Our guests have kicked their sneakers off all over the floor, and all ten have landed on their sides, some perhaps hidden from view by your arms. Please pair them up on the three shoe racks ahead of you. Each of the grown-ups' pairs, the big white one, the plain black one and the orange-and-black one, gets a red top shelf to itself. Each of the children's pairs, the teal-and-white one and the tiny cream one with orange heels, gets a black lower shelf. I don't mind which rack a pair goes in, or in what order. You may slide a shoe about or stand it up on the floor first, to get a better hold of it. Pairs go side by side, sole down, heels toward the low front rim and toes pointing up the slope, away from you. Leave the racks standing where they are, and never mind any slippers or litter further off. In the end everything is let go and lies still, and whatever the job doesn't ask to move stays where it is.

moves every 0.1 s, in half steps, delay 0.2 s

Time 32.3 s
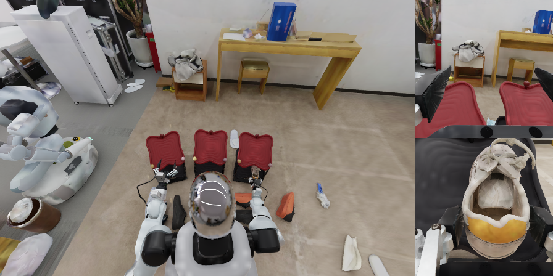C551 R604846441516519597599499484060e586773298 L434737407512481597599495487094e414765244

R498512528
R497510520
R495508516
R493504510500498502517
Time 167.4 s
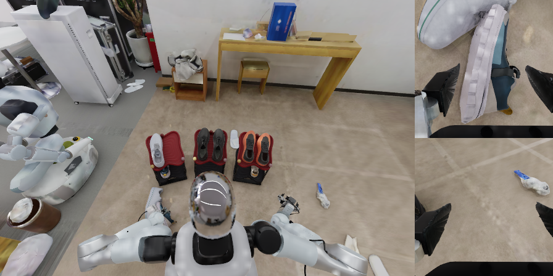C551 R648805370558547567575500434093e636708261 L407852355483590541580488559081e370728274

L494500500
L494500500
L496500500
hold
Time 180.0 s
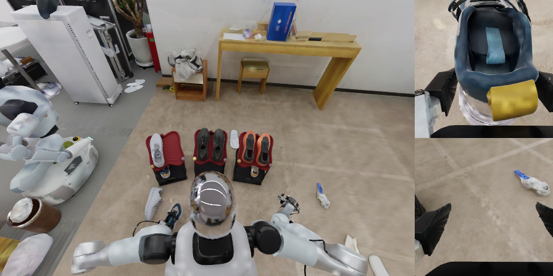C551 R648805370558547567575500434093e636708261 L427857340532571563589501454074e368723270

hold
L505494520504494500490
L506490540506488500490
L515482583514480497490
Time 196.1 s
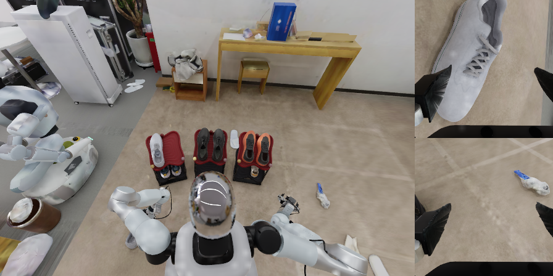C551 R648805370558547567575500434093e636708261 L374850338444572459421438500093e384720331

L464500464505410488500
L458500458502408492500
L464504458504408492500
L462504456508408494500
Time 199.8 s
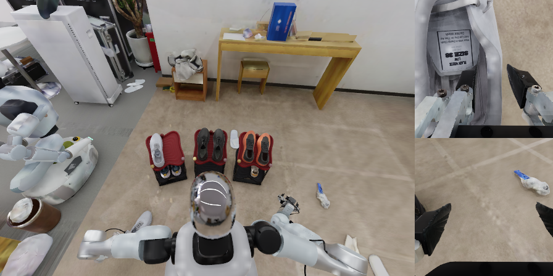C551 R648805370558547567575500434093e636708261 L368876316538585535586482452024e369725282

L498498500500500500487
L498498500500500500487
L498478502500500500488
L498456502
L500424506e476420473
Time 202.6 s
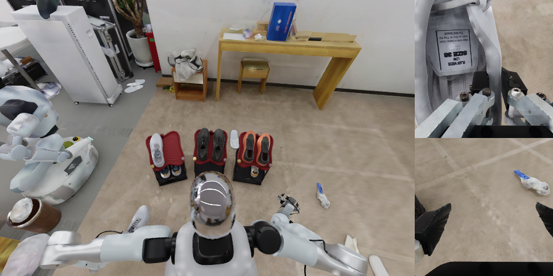C551 R648805370558547567575500434093e636708261 L381835313532580550591488461013e363684272

L594412570514486495490
L589420585512488495490
L582424607514488497490
L580428611514488497490
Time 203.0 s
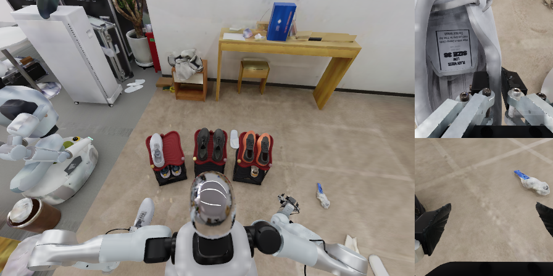C551 R648805370558547567575500434093e636708261 L398817322526575561595490471013e366671270

L578428613512488497490
L576428613512490497490
L578426615514490497490
L580428615514490497490
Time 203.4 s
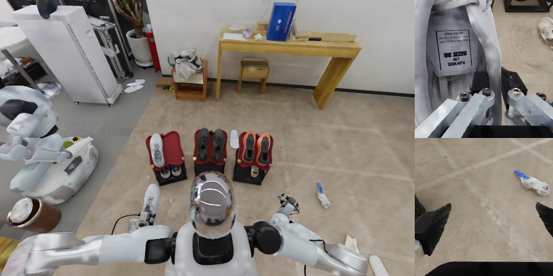C551 R648805370558547567575500434093e636708261 L412804343520570569598492480013e366669268

L582426615514490497490
L579424617514490497490
L578424615514490497490
L577422617516492497490
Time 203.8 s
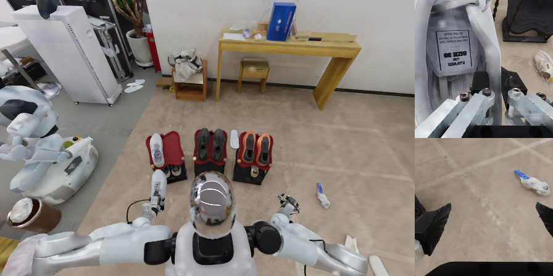C551 R648805370558547567575500434093e636708261 L425791365514564575599493488013e364680269

L573426618516492497490
L569428622516490497490
L555442629514490499490
L542454637512490499490e545632593
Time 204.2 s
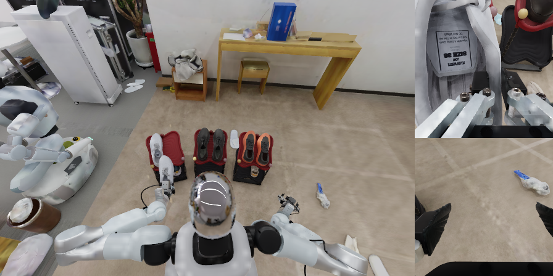C551 R648805370558547567575500434093e636708261 L439778388508558581600492495013e363703280

L516480643512490499490e549612581
L498498646510490499490
L476522643506492502490
L470526642508492500490
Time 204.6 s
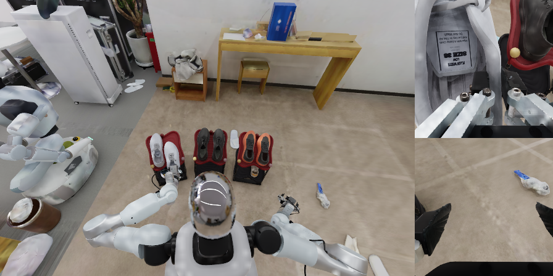C551 R648805370558547567575500434093e636708261 L447772415504552586600491501013e371727297

L460534632506492500490
L461538620504494502490
L464530600e540530540
L471526582e536526534
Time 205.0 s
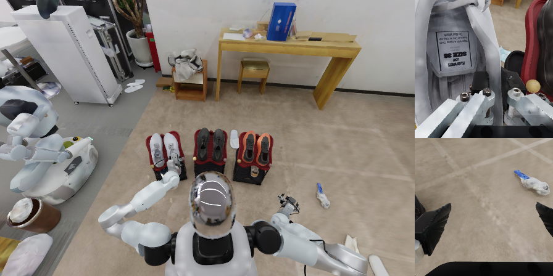C551 R648805370558547567575500434093e636708261 L443778441501548588599490504013e380736310

L478522563
L481522549
L488520531
L495522518
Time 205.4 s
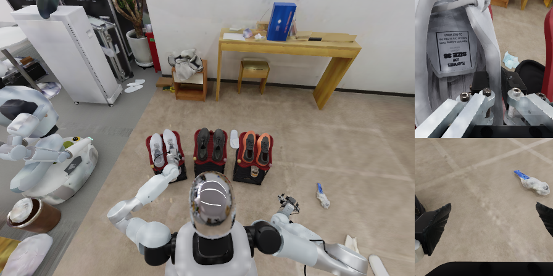C551 R648805370558547567575500434093e636708261 L438784456499548588599491505013e386740317

L494520508
L494514504
L496508502500498500517
L496504500500500500517
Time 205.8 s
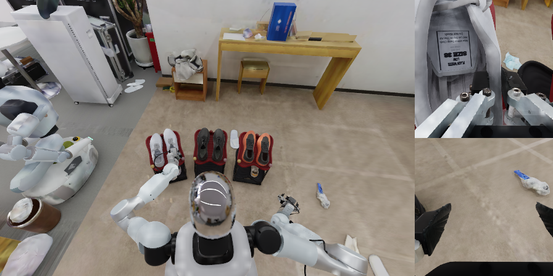C551 R648805370558547567575500434093e636708261 L438788459500547588599491505013e388741318

L498502500500500500515
L500506498498500502506
L502508498
L504506498
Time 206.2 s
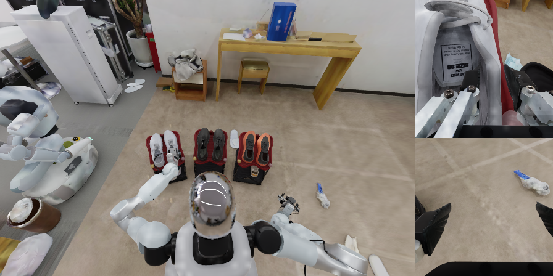C551 R648805370558547567575500434093e636708261 L437787460499547588599491506028e388741318

L502506498
L500504498
L500504498
hold
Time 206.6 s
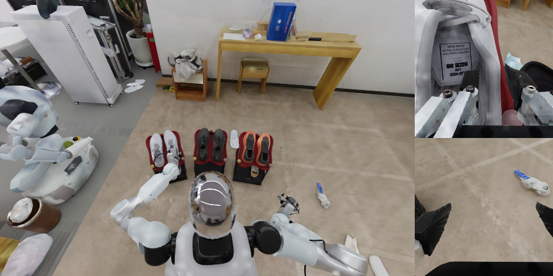C551 R648805370558547567575500434093e636708261 L437788460499547588599491506029e388741318

hold
R496522500498494498500 L501496488
R492542500496486496500 L501490478
R468574498490474495500e488540491 L502478458
R444594503488466495500e483556487 L503468442
R412598503486466501500 L506460430
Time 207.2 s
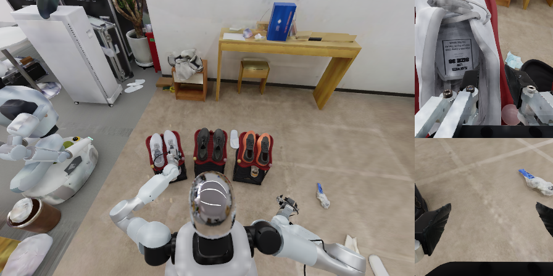C551 R645811371553547570581497441093e636711262 L437787457499548588599492506029e386740316

R387586512486468503500 L510458422
R366566522488468505500 L503464408502498498500
R360560524487470509500 L496472398502496500500e466486432
R356550528489470509500 L470506394500492502500e468484422
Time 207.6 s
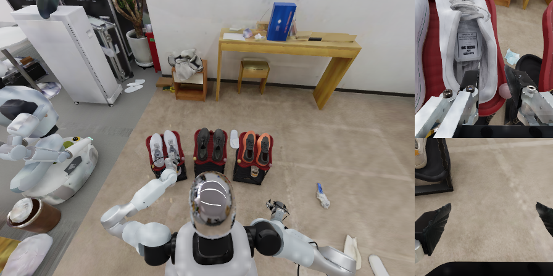C551 R626828372535554576593492463093e633721261 L436780443498547588599492507029e380737308

R354542530491472510500e468568504 L446528401502486502500
R352540528491472510500e464572504 L419556407502482504500
R350538527491474510500 L411568415500482506500
R350536525494474508500 L405574410498480506500
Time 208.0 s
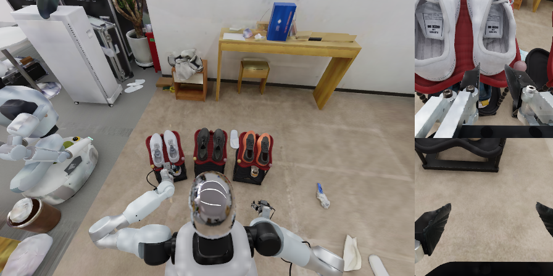C551 R597839376515563577599494485093e628733263 L427781423489545589599493516029e373732293

R348534527494472508500 L407566408498480506500
R348536523494470506500 L412560399498480506540
R348532523496470506500 L412552393498480504540
R347532519494470506500 L420546385496482504540
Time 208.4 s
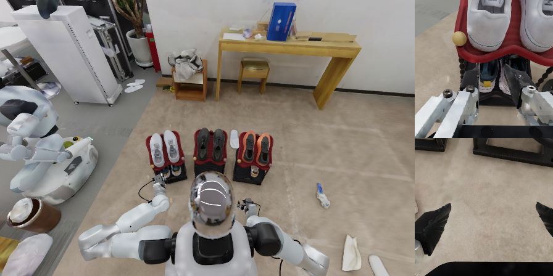C551 R568847380497568574600498506093e620746267 L407793406474544586595497530033e368725282

R349532519494472504500e440566537 L423538381494482504536e486450459
R355528522496472504500e436564538 L435530382494482502525e488448465
R357528518496474506500 L439522384494482502514
R397522516496482504500 L459512415494488500500
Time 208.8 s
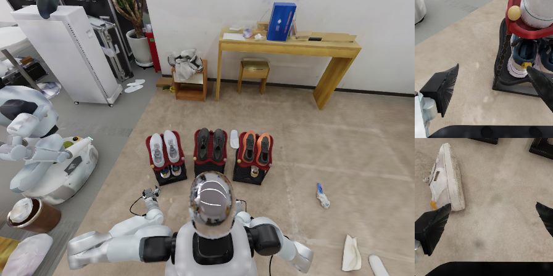C551 R538854383480571568596501527093e611758274 L390801383461545581590499543084e365715275

R427514512498486502500 L474510438494492500500
R465506508500492500500 L490502471
R486502503 L499502488
hold
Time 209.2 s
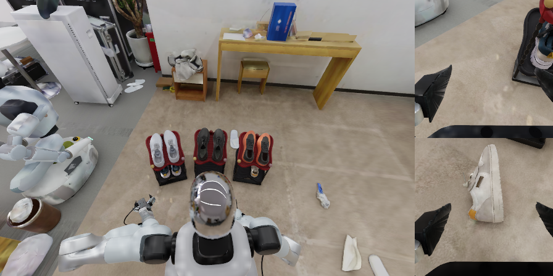C551 R520858385471572563592504538093e603765281 L382804367454547576586501551093e364707272

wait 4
R493512510
R489524519
R484536533500502502500
R480542541
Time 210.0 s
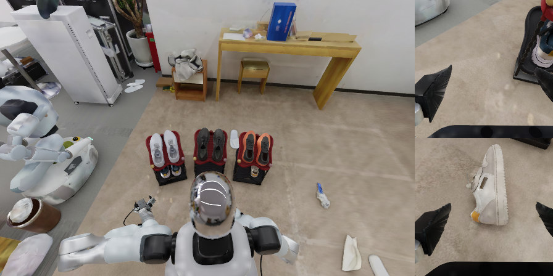C551 R518860386470572563592504539093e601766283 L382804367454547576586501551093e364706272

R484538537
R486530531
R488526529
R488526527
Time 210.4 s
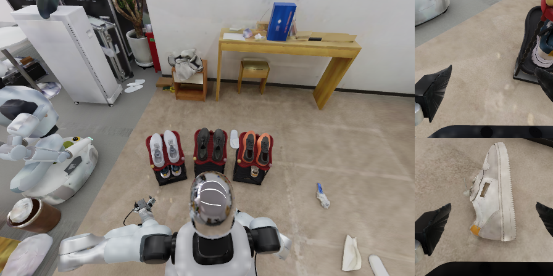C551 R514867392470572563592505539093e594770288 L382804367454547576586501551093e364706272

R488526527
R488528527
R488528527
R488528527
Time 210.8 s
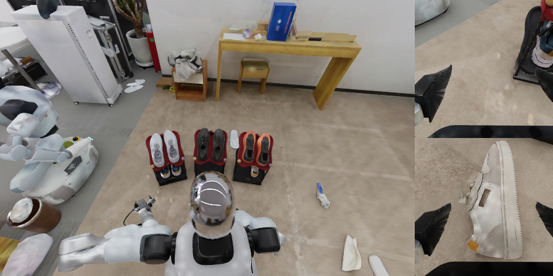C551 R512873397470572563592505539093e589772292 L382804367454547576586501551093e364706272

R488528527
R488526527
R491520523
R493516518
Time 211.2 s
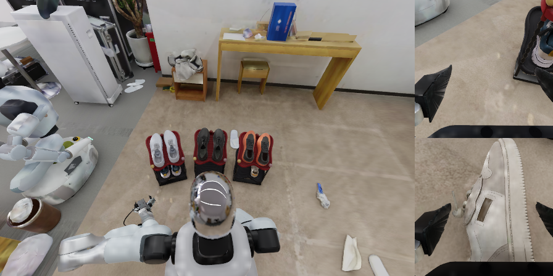C551 R510878402470572563592505539093e583774297 L382804367454547576586501551093e364706272

R497508510500500500460
R500502504500500500460
R500498502500500500460
R500498500500500500460
